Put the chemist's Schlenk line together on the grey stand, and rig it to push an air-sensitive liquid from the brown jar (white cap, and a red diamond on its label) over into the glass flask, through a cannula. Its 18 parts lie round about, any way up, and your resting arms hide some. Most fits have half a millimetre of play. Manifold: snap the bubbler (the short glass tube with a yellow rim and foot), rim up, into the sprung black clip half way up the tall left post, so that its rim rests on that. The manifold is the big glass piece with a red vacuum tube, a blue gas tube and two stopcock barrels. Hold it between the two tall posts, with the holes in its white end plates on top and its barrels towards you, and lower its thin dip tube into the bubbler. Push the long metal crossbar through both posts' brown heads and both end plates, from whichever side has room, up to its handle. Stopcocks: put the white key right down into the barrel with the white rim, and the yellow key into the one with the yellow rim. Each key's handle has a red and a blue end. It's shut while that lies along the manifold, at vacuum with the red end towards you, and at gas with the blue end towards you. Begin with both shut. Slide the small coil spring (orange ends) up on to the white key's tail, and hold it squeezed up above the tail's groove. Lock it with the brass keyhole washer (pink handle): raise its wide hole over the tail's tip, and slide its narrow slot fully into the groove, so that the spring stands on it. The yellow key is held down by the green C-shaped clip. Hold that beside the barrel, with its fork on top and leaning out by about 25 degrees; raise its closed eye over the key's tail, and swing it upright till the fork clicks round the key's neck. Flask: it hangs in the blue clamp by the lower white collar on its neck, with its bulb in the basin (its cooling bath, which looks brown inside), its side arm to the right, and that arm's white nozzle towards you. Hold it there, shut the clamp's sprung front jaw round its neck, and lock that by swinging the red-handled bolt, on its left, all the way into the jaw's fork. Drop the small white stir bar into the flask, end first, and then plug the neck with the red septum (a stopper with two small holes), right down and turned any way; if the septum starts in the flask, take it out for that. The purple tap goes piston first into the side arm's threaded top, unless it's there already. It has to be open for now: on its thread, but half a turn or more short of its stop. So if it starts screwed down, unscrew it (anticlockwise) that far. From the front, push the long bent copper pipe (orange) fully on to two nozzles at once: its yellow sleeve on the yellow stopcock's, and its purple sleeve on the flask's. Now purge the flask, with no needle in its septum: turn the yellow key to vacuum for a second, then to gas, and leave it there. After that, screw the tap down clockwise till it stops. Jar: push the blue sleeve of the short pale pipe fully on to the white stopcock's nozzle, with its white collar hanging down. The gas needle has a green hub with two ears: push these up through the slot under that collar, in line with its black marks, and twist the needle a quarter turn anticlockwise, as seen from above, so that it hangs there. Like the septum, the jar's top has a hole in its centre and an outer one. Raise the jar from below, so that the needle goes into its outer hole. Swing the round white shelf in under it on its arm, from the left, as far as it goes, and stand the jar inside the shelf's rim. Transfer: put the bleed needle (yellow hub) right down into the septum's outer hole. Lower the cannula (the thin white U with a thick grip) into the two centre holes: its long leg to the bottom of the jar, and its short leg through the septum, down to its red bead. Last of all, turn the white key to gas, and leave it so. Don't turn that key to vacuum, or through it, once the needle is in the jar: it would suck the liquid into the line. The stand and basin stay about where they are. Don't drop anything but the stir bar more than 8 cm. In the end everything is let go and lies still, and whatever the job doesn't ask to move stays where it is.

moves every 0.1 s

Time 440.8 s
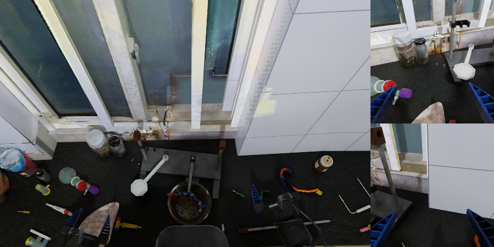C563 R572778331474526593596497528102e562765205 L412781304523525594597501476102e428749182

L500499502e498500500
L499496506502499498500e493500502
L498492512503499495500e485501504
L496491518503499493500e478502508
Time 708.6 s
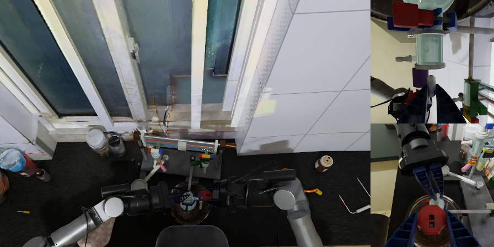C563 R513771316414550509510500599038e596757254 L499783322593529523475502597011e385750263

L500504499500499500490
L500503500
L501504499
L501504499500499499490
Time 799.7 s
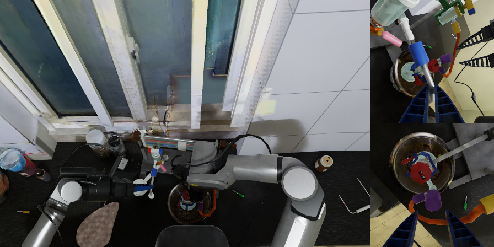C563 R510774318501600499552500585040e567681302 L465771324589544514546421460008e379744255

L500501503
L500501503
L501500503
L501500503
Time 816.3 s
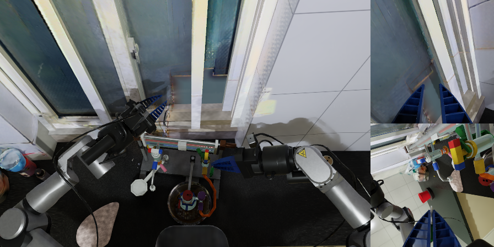C563 R517735332412547511541584465002e612701268 L481708380572505569564535431021e385715284

L549475475532516512500e511477513
L548483465532518513500e511476510
L546494456530520515500e510476509
L541505450528522516500e510474507
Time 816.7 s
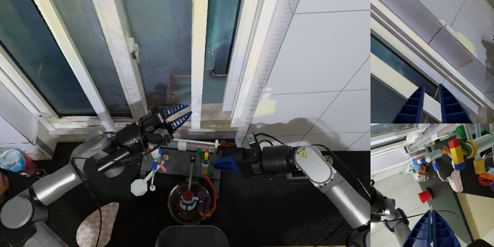C563 R517735332412547511541584465002e612701268 L499702367586495550538571441021e389706288

L533516447526523516500e509475504
L524526446522523517500e508477503
L514533449519522518500e507479501
L504537454517521517500e506480499
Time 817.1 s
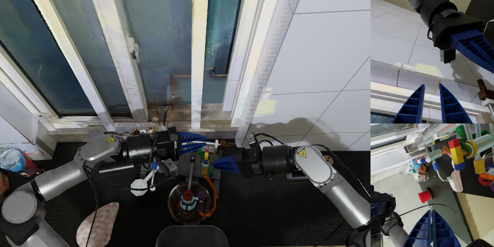C563 R517735332412547511541584465002e612701268 L511711345598508517499593462021e393697290

L496538461513518516500e505482498
L491535468510515515500e504485498
L489528474507513513500e503488498
L490521482505509509500e502491498
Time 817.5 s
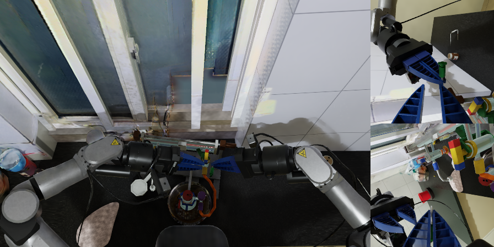C563 R517735332412547511541584465002e612701268 L509727329595530495470593481021e394690289

L493512492503505505500e501494499
L497505496e500498499
hold
hold
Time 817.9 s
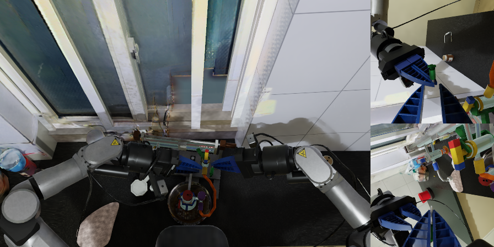C563 R517735332412547511541584465002e612701268 L507729328594533493466593483021e395689289

hold
hold
L501500500500500500508
L500500500500500500508
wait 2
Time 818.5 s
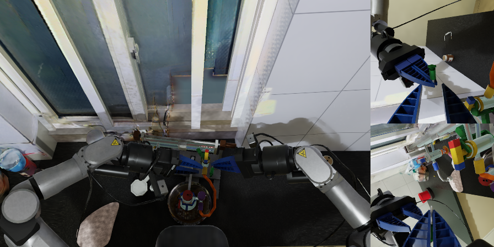C563 R517735332412547511541584465002e612701268 L507729328594533493466593483028e395689289

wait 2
L512504499500499500500e506501505
L534513496499498501500e519504515
L539515491498499502500e523505518
L521508492e512503509
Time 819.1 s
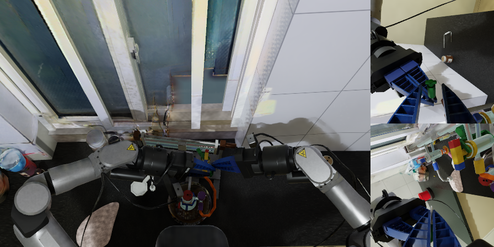C563 R517735332412547511541584465002e612701268 L518733326594535494465592481028e400691294

L505501499
hold
hold
hold
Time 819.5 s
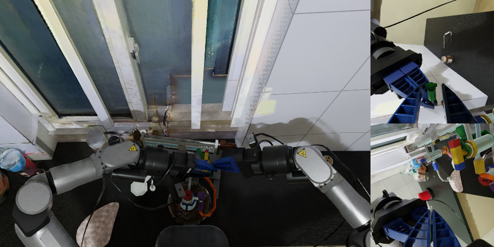C563 R517735332412547511541584465002e612701268 L519733326594535494465592481028e401691295

L500500500500500500471
L500500500500500500471
L500500500500500500485
L500500500500500500490
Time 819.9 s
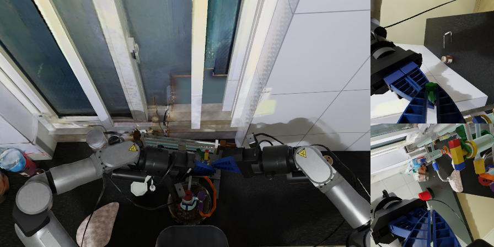C563 R517735332412547511541584465002e612701268 L519733326594535494465592481010e401691295

L500500500500500500490
L500500500500500500490
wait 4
R500499500500500500517
R500499500500500500517
R500500500500500500512
hold
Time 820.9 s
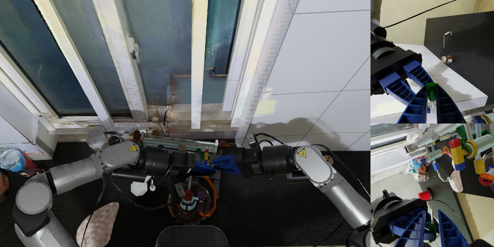C563 R517734332412547511541584465018e612701268 L519733326594535494465592481010e401691295

hold
hold
R515494499e502494494
R540480494e504482482
R546476494e504478479
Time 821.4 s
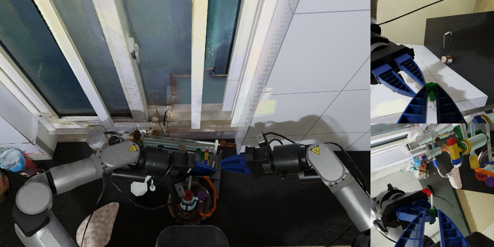C563 R527729330412546510541585465018e613698265 L519733326594535494465592481010e401691295

R525487499e501487489
R506498501
hold
hold
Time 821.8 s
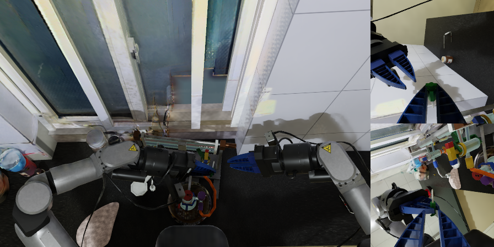C563 R530727330412547511541584465018e613696262 L519733326594535494465592481010e401691295

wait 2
R500523499494502501500e501507501
R498565494483507504500e503521502
R496577488480508505500e503525501
R497544488488504503500e502514500
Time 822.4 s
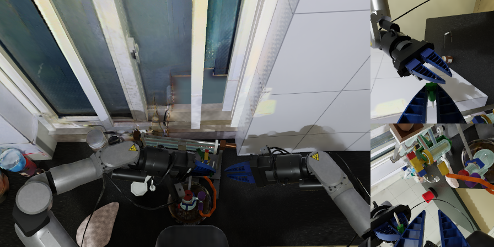C563 R530748328412546510534577447018e614701263 L519733326594535494465592481010e401691295

R499510496496501501500
hold
hold
hold
R481515490497499505500e500515502
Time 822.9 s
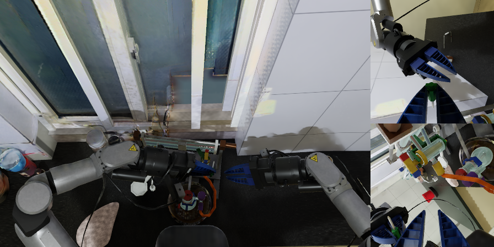C563 R529750328411544509533577445018e614705262 L519733326594535494465592481010e401691295

R441541464491498516500e499547503
R412548439485498525500e495571497
R427529442485499523500e493561491
R467508471492500511500e496528493
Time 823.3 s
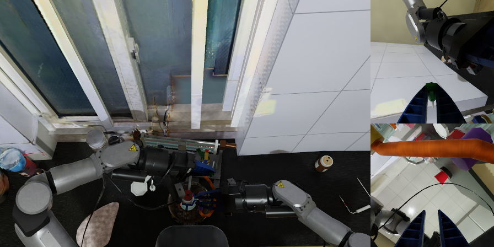C563 R503763309402521503514573433018e612724262 L519733326594535494465592481010e401691295

R493501493498500502500
hold
hold
hold
L497503500499499500490e498503500
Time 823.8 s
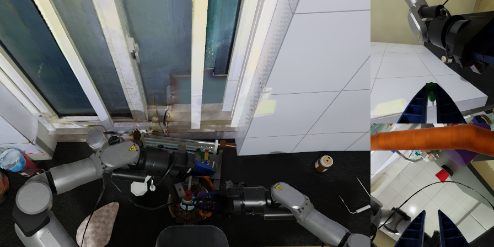C563 R502763308402520502513572432018e612725261 L519734326594535494465592481010e400691294

L489512501495499500490e493509499
L478524503489498501490e488517497
L467535503484496502490e482523494
L458544499481496502490e478527490
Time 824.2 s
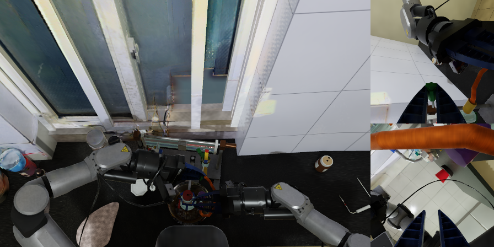C563 R502763308402520502513572432018e612725261 L509745326593534490465586464010e395698292

L450552494478495503490e475530486
L443557487475494504490e473531481
L440559478474494504490e473529477
L439557470473495505490e475526474
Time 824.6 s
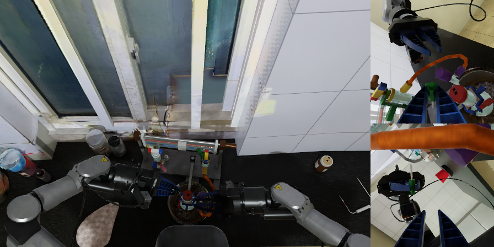C563 R502763308402520502513572432018e612725261 L489765319593534485465569437010e386709286

L440553462473495506490e477522472
L443546459475495506490e479517472
L449538457477496505490e483512474
L458528461481497504490e487508478
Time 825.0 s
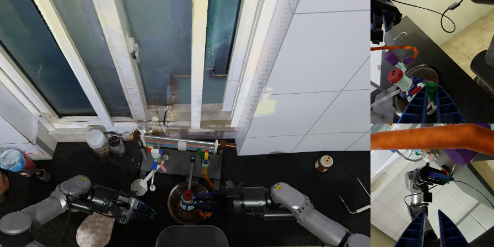C563 R502763308402520502513572432018e612725261 L465785299592532477466536413010e378717274

L469519469486498504490e490505483
L482511482491498503490e494502489
L493504493497499501490e498501496
L498500499
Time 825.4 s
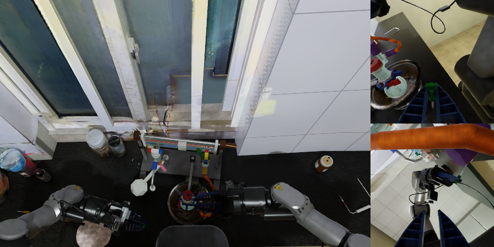C563 R502763308402520502513572432018e612725261 L459789292591532475466526409010e376718270

hold
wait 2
L499501505499499500490e501502502
L502503518497497500490e505507508
L506506534494494501490e511514515
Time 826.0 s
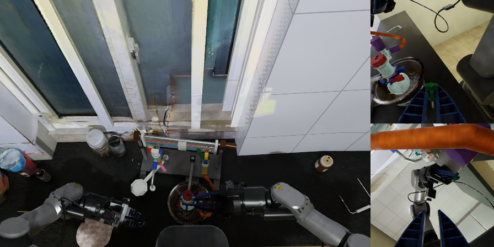C563 R502763308402520502513572432018e612725261 L459790297592532477469522407010e378720272

L510505546492492501490e516518520
L513503553492491500490e520520523
L515501554492491499490e522520523
L515498548493492498490e522517521
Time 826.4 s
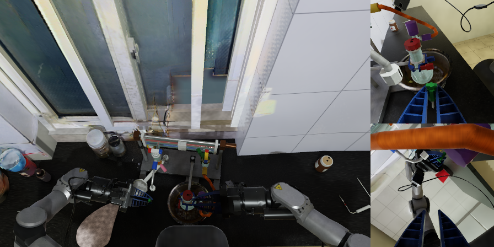C563 R502763308402520502513572432018e612725261 L463791318595529485482510402010e385727281

L513497538494494498490e519513516
L509498524496496499490e512508510
L505499510e504503504
L501499502
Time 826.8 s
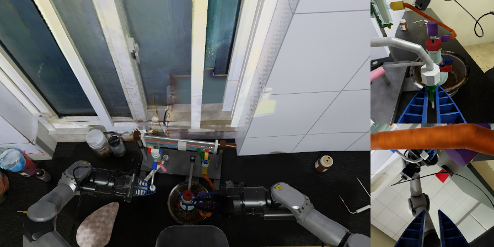C563 R502763308402520502513572432018e612725261 L465791326596527488487505401010e389730285

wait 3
L500498501
L500497500501499501490
L500496500502499501490
L500495499
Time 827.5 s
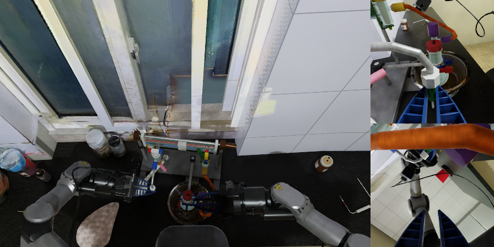C563 R502763308402520502513572432018e612725261 L466789326596527490488506401010e388729284

L500496500
L499496500
L499498500
L500498500
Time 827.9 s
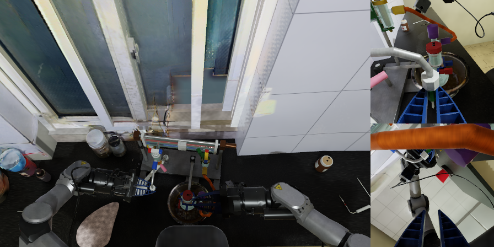C563 R502763308402520502513572432018e612725261 L465788326596527490487507401010e387728284

L500497500
L500496500
L500496500
L500495500
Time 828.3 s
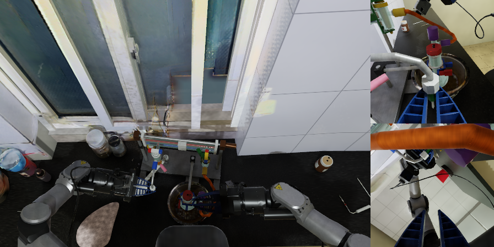C563 R502763308402520502513572432018e612725261 L466787326596527490487507401010e387727283

L500496500
L500498500
hold
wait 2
L500500501500492500490
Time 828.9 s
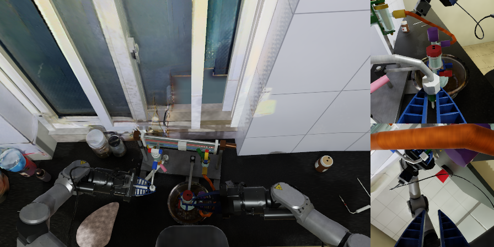C563 R502763308402520502513572432018e612725261 L466786326596528492490507401010e385726282

L500500501500484500490
L499499500500482499490
L499499500500482499490
L499499500499482500490
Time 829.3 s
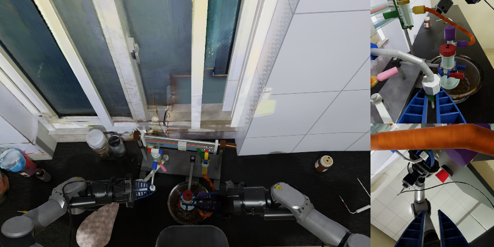C563 R502763308402520502513572432018e612725261 L466786327595528517515507401010e378723271

L499499500499482500490
L500499499499482499490
L499499500499482499490
L499499499499482499490
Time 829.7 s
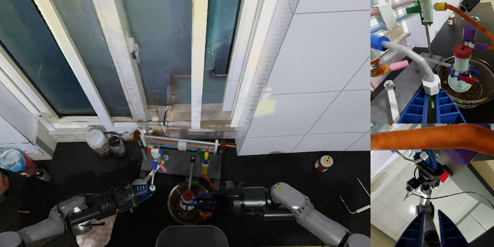C563 R502763308402520502513572432018e612725261 L465786327587528541541508409010e373723260

L500499499499482499490
L500499499499481499490
L500498499499481498490
L499498499499481497490
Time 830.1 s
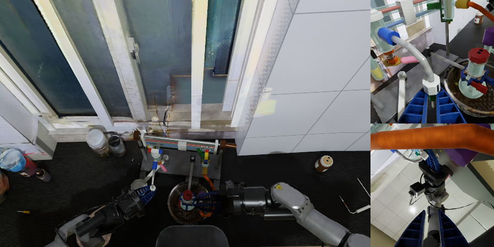C563 R502763308402520502513572432018e612725261 L465787328573528563563508423010e376737241

L498499499499481498490
L497499500499480498490
L497498500500480498490
L498498500500481498490
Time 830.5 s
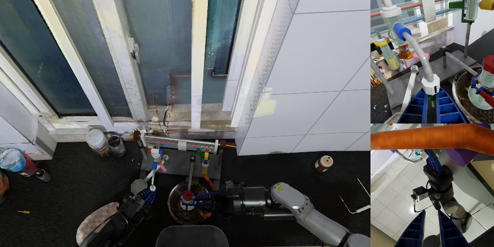C563 R502763308402520502513572432018e612725261 L465786328556527578580508440010e395759215

L498499500500481498490
L499499500499489499490
L501500499499497499490
hold
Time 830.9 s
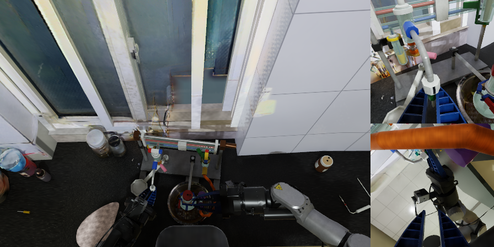C563 R502763308402520502513572432018e612725261 L464786328543527586588506454010e414766205

hold
hold
hold
L500500500500499500514
L500500500500500500514
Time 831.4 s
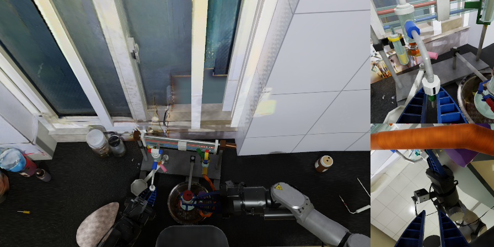C563 R502763308402520502513572432018e612725261 L464786328542527586589506454017e414766204

L501500499500500499511
hold
hold
hold
L500500500500508500500
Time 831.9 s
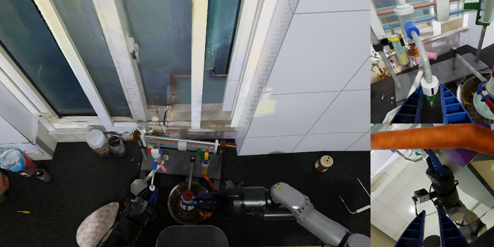C563 R502763308402520502513572432018e612725261 L464786328543527586589506454023e414766204

L501501500500515500500
L499500502501518502500
L500500501501518501500
L500501500501518501500
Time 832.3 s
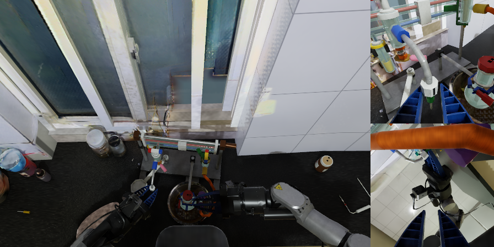C563 R502763308402520502513572432018e612725261 L465786327562526574576505435023e386753221

L500502500500518501500
L499502500501518502500
L499502500501519502500
L500502500501519502500
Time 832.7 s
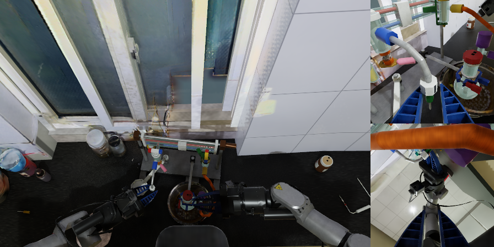C563 R502763308402520502513572432018e612725261 L465787327581525553553504416023e372727253

L499501501502518502500
L500500501502518501500
L499500501502518501500
L500499502502510501500
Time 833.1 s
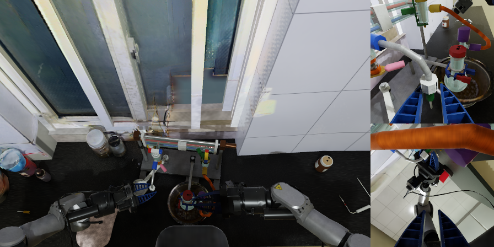C563 R502763308402520502513572432018e612725261 L465787327591526532532506405023e375722265

L501499502501503500500
hold
hold
hold
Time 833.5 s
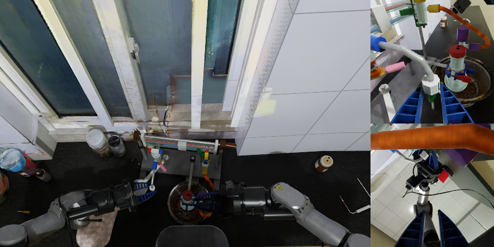C563 R502763308402520502513572432018e612725261 L465787327592526531530507405023e375722267

hold
L500500500500500500476
L500500500500500500476
L500500500500500500489
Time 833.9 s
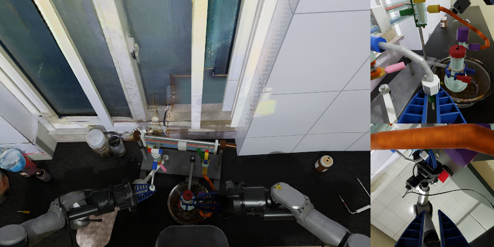C563 R502763308402520502513572432018e612725261 L465787327592526531530507405010e375722266

L500500500500500500490
L500500500500500500490
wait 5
L500500500500494500490
L500500501500487500490
L499500499499485500490
L498500499499485499490
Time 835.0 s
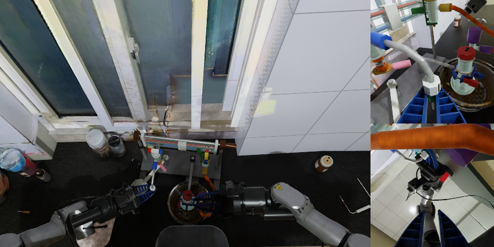C563 R502763308402520502513572432018e612725261 L465787328585526546546508411010e373724259

L498500500499485499490
L499500499499485499490
L499500499499492499490
L499500499498498499490
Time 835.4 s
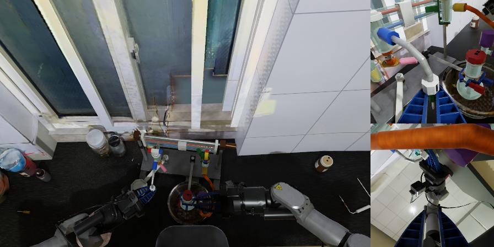C563 R502763308402520502513572432018e612725261 L465787327577525558559506419010e372730250

hold
hold
L499500500500496500490
L499500500500492500490
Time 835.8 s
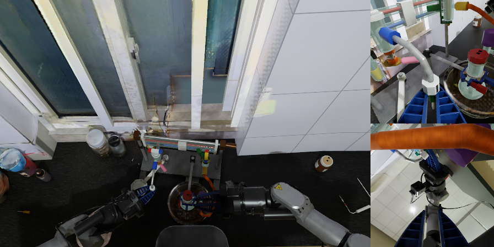C563 R502763308402520502513572432018e612725261 L465787328575525561561507421010e373733246

L500500500499491499490
L499500500499491499490
L498500500500490499490
L500500500500500500490
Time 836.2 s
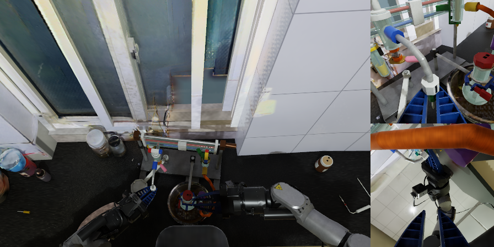C563 R502763308402520502513572432018e612725261 L466787328568525569569507428010e379746231

L500500500500500500490
hold
L499499499
hold
